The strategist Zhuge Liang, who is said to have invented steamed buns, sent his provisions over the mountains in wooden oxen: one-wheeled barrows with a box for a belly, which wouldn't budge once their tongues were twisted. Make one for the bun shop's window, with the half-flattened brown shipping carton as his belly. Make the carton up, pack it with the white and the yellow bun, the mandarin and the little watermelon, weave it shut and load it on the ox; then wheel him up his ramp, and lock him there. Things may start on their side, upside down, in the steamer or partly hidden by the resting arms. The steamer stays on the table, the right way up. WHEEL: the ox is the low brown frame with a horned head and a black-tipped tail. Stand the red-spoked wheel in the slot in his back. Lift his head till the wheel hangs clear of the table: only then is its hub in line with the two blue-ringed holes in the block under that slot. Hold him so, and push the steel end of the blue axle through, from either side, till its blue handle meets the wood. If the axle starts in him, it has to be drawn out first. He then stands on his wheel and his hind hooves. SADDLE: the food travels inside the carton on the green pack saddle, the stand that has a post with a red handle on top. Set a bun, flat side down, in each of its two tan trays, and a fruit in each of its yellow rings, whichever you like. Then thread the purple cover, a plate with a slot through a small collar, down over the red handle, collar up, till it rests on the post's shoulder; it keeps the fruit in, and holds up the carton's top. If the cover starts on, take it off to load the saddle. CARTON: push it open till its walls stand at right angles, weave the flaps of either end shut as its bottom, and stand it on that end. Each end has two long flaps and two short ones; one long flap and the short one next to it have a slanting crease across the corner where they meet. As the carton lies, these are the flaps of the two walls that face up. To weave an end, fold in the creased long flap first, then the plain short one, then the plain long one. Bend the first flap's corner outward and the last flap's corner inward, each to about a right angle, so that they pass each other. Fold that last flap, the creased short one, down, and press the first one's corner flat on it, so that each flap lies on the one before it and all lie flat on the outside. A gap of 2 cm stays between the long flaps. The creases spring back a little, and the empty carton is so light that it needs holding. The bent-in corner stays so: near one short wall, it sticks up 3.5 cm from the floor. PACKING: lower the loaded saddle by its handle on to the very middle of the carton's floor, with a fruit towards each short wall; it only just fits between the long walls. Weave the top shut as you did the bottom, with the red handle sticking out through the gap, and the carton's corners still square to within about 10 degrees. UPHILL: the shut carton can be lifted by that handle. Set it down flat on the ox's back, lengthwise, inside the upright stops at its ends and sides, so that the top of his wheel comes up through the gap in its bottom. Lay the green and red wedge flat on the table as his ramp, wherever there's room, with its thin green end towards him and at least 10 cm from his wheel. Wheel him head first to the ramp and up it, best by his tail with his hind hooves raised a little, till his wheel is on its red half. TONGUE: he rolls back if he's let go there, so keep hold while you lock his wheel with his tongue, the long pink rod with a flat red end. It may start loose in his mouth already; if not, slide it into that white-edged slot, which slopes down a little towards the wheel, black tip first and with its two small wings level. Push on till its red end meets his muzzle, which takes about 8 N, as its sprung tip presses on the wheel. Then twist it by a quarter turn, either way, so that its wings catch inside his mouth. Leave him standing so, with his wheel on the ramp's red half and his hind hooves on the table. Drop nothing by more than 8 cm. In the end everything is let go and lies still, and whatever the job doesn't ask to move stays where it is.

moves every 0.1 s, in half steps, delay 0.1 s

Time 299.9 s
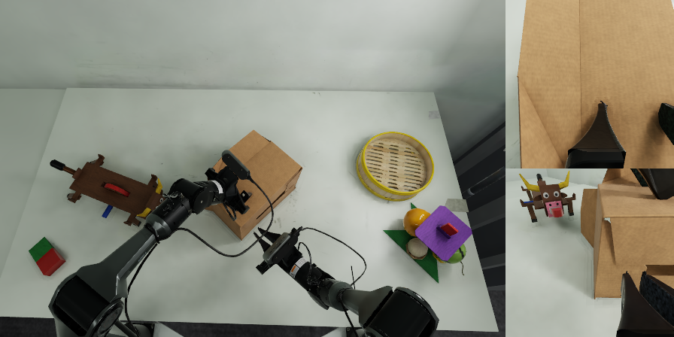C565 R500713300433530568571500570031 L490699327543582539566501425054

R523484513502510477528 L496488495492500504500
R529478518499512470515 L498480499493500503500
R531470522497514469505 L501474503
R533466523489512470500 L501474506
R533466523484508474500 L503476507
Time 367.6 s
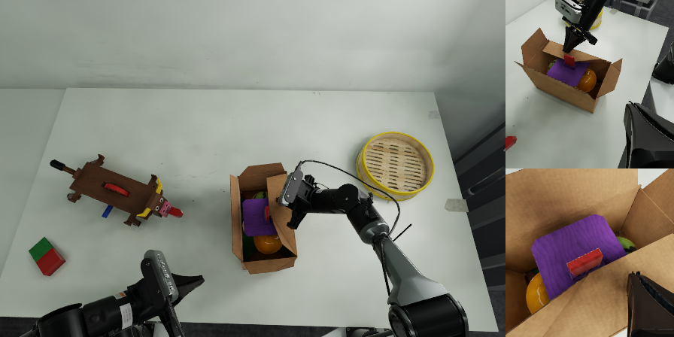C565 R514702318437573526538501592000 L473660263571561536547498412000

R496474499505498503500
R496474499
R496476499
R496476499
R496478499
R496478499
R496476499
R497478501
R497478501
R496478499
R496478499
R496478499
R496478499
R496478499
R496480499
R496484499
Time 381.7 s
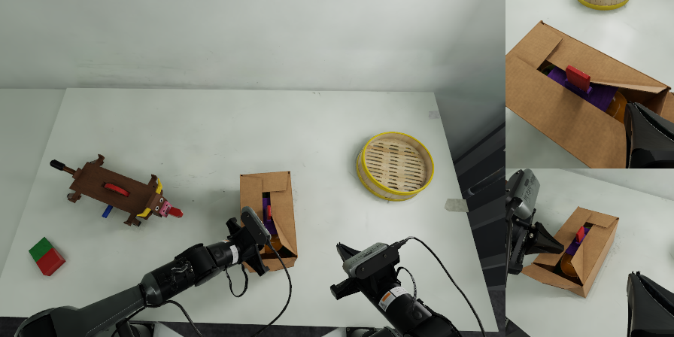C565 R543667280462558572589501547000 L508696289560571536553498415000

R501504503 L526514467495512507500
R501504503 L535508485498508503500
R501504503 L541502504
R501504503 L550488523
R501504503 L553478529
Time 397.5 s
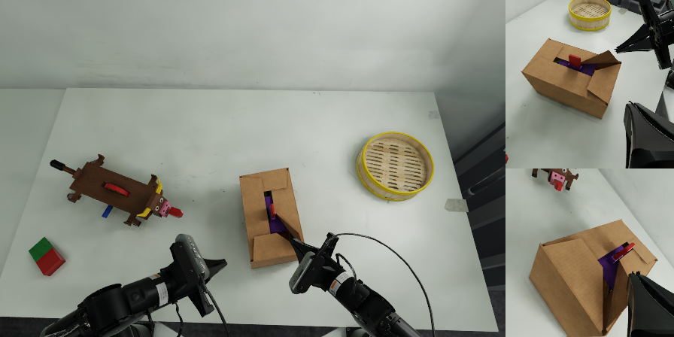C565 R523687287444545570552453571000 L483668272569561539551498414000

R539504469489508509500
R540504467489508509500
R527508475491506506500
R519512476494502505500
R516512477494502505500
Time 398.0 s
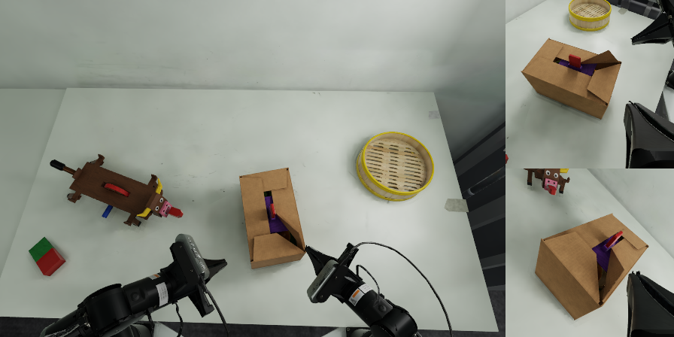C565 R530684282445543571559459570000 L483668272569561539551498414000

R516512477494502505500
R512512479494502505500
R511514481494502505500
R510514482492502504500
R510514482492502504500
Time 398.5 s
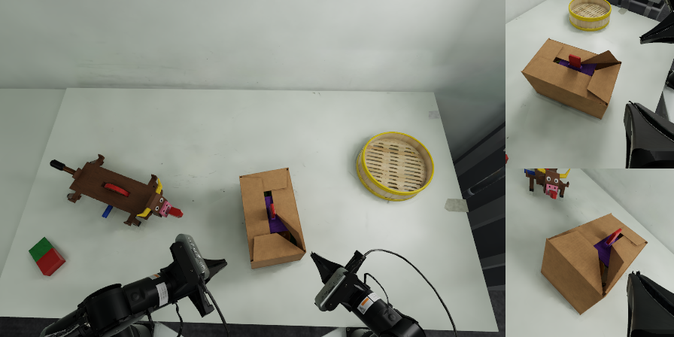C565 R532684279444541572562463570000 L483668272569561539551498414000

R509514484493500503500
R505514489
R502514494
R501516498
R501514498
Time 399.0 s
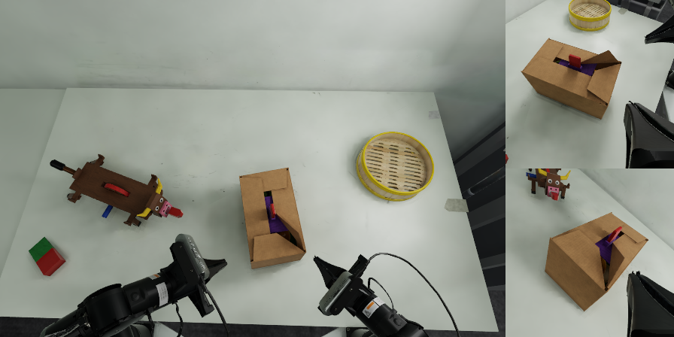C565 R533683277443541571562465570000 L483668272569561539551498414000

R501514498
R499516497
R499516497
R499516497
R499516497
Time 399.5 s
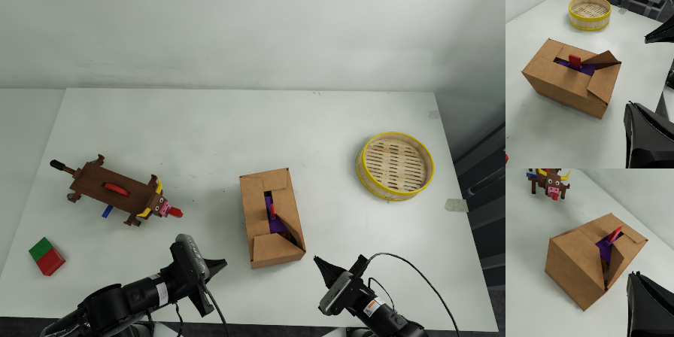C565 R533683277443541571562465570000 L483668272569561539551498414000

R499516497
R499514497
R501514498
R501514498
R506514492495502504500
R510514485494506508500
R510518502490512510500
R510524524488518511500
R507530553485526514500
R506536575486532517500
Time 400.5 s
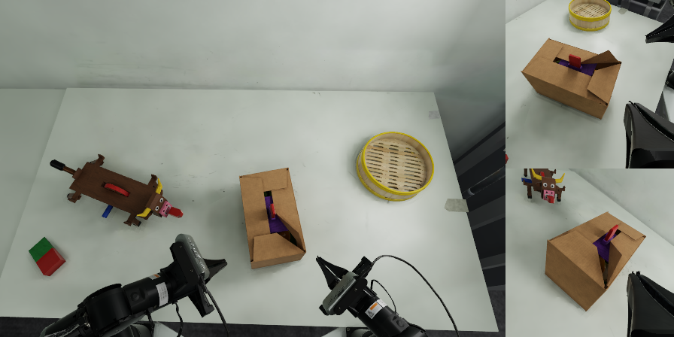C565 R535684279446540574570473566000 L483668272569561539551498414000

R498540577487532518500
R492540572489526519500
R487540561490522522500
R484538555491518523500
R483542546490514525500
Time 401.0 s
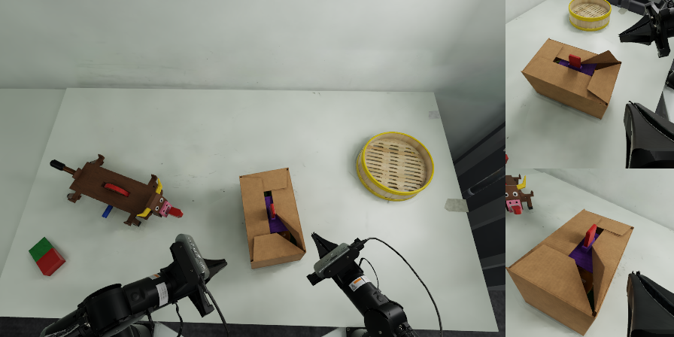C565 R533690294456539581584488552000 L483668272569561539551498414000

R475544539493506524500
R466540518494496520500
R460534499495490514500
R455524481495484507500
R450516467498480503500
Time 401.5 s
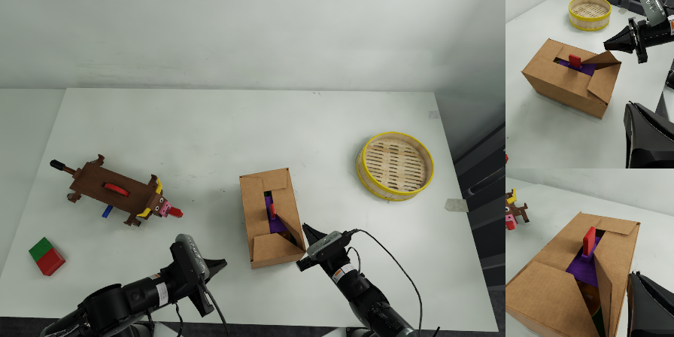C565 R528696298452537579585499552000 L483668272569561539551498414000

R447526461496476502500
R445540460497476501500
R458552466497480501500
R469560474498486499500
R484560481498492499500
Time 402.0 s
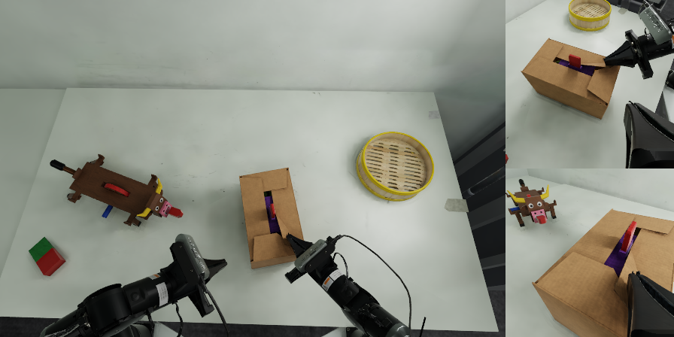C565 R519701293441535572578501563000 L483668272569561539551498414000

R492556487498494499500
R501546488495496497500
R503544485492496494500
R506534480488496489500
R508524478488498489500
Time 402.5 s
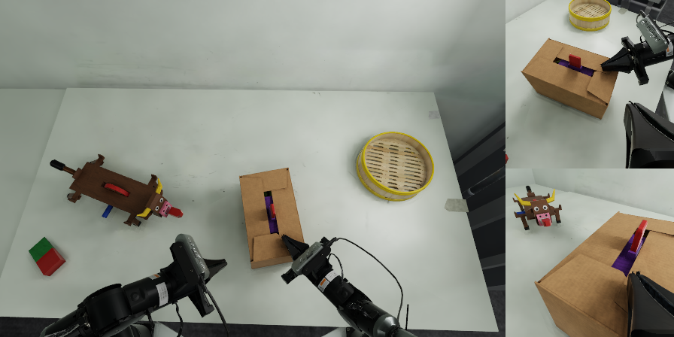C565 R517702293438529573576500564000 L483668272569561539551498414000

R509510477486498488500
R507488476487498491500
R505480479490498493500
R500472486
R498482492
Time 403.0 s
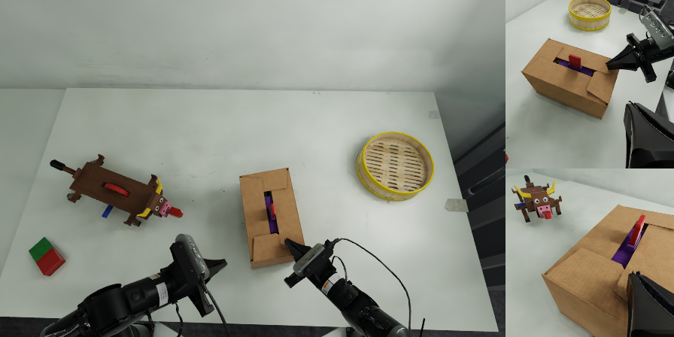C565 R518699290440537571577501564000 L483668272569561539551498414000

R497494493
R496500495
R495502497
R495500497
R495500497
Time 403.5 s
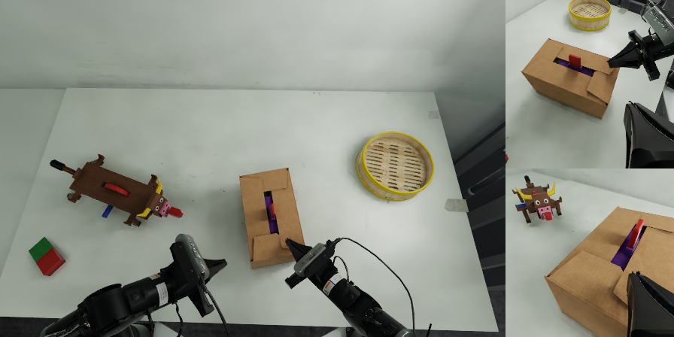C565 R518698290440538571577501564000 L483668272569561539551498414000

R495500497
R495500497
R495500497
R495500497
R496502495
R498502496
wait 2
R506490495 L506506509498500503540
R514480490 L509514518498502506540
R523464484497502501500 L518524537496508512540
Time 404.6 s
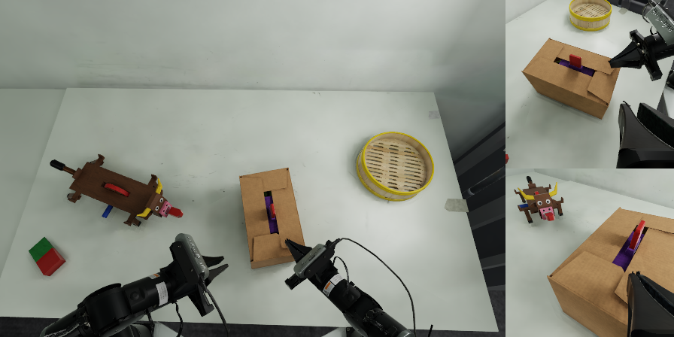C565 R519696289439537570576501565000 L483669273568562539551498414031

R529454483 L528532551497514515527
R527460485497504498500 L536534561495520511514
R525470488497504498500 L539536563494522508505
R520480492 L536532557495522504500
R521474490494504498500 L536530557498524499500
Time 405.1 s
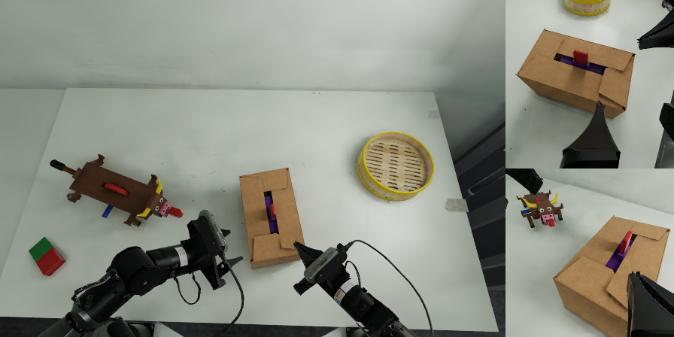C565 R523688286441538572578501563000 L489678285565570528542498409058

R526464487492504497500 L538532561499526494500
R527462485492502497500 L538528558500524493500
R530460482492502494500 L537528559504524488500
R533456481490504493500 L538530561505524482500
R530458482490504493500 L536528557505522482500
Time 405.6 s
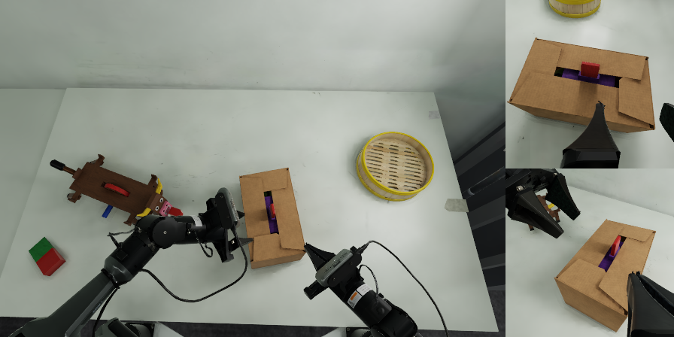C565 R529679282444542572579502561000 L495687298572567517527496404058

R536454479488506489500 L536524554509520480500
R538452477486508488500 L532518552511516481500
R533460481486506488500 L526512540510514482500
R532466486485508490500 L521506526506510487500
R528474488487508491500 L516500516505508489500
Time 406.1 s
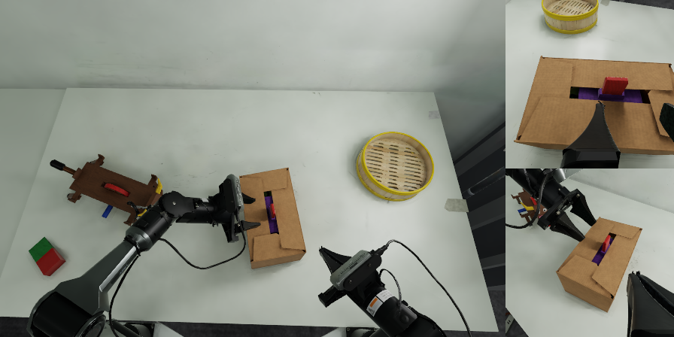C565 R535668278450551570582501558000 L500693308580558514518499402058

R522478489487506491500 L514496512505506493500
R517484493488506492500 L512496511505506493500
R517488497490506493500 L510496510502504494500
R512496501492506494500 L508496506502504494500
R510498502492504494500 L508492503
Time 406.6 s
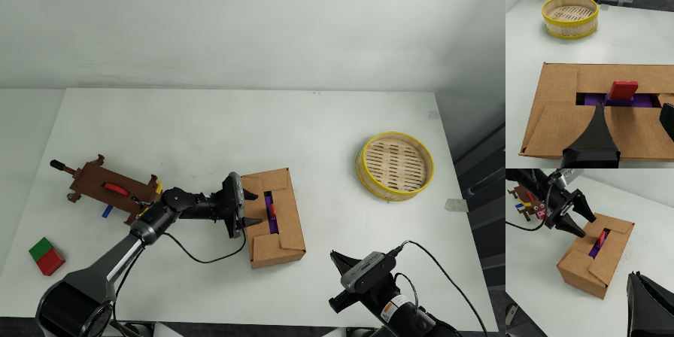C565 R539663275453556568583501556000 L501694310582556513516500401058

R510498502492504494500 L506492502
R510496502492504494500 L506492499
R507494500492504494500 L506492499
R504498501493502495500 L506492499
R503502502494504498500 L506492499
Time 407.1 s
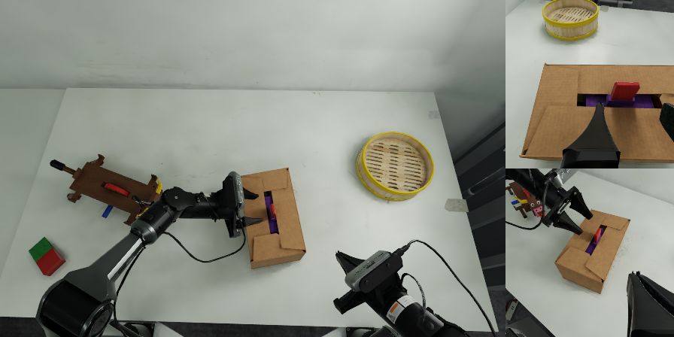C565 R540661275455559567584500555000 L501694310582555514516501401058

R501506506495502497500 L506492499
R500506507 L504494501
R502508508 L502496501
R501508506
R501508506
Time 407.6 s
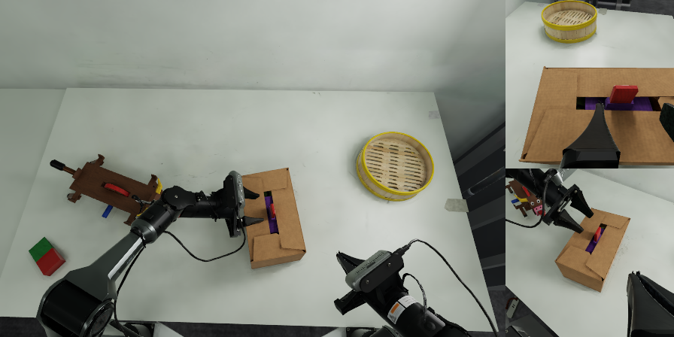C565 R541660275456560567584500555000 L502693310583554513515500401058

R501508506
R501506506
R499508504
R498506506
R498506506
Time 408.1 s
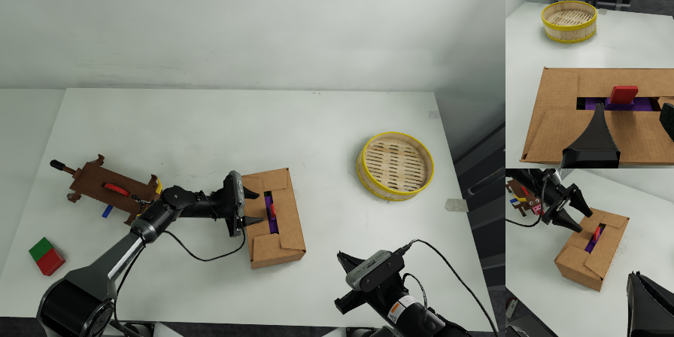C565 R541661275456560567584500555000 L502693310583554513515500401058

R500506507
R500506507
R500506507
R500506507
R500506507
R500506507
R500506507 L512508501
R500506507 L522516500
R501506506 L530524502
R501506506 L532524503
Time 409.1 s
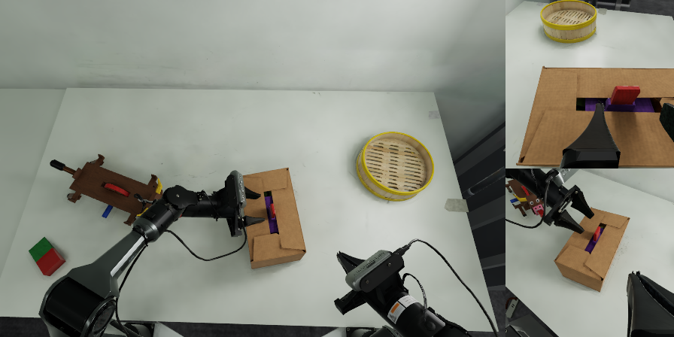C565 R541661275456560567584500554000 L504695310583554512514499401058

R498506506 L528520505
R498506506 L524516504
R498506506 L517510504
R498506506 L515508503502498501500
R498506506 L515508506
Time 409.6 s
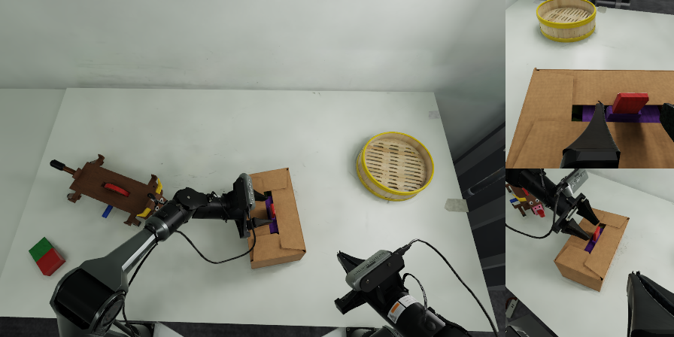C565 R541661275456560567584500554000 L508698310583554512514499401058

R499504504 L517510504
R499504504 L518512503
R501504506 L515510503
R502504504 L510506502
R501504503 L506502502
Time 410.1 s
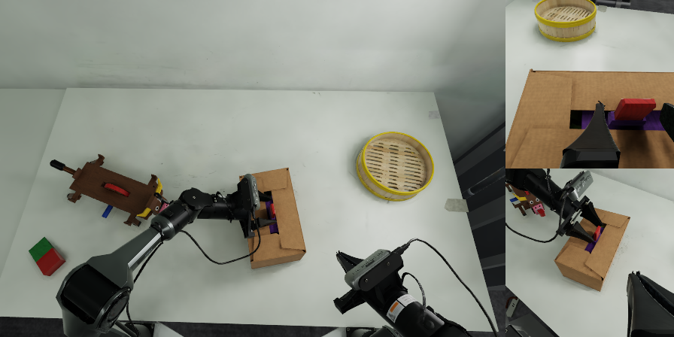C565 R541661275456560567584500555000 L510700311583554511515498401058

R499504504 L503500502
R499504504 L503500502
R501504503 L503502502502500501460
R502504504 L503502502502500501460
R501504506 L503502499501500503460
